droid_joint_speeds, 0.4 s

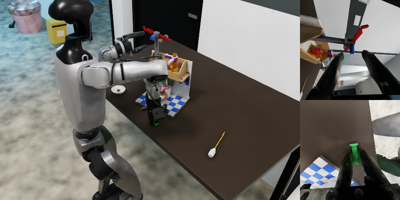R joints -88 -42 113 -8 -108 -48 -11, 229 -133 15, 0 -4 -100, -99 16 -1, 11. L joints -24 11 -40 -47 -74 -40 57, 303 48 306, 97 -16 16, -12 25 96, 43. Camera -293 -829 783, 47 65 -60, 81 -58 0

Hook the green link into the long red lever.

[-0.11, -0.09, -0.02, -0.12, 0.05, -0.06, 0.00, 1.00, 0.00, 0.09, 0.04, 0.11, 0.17, 0.00, -0.13, 0.39]
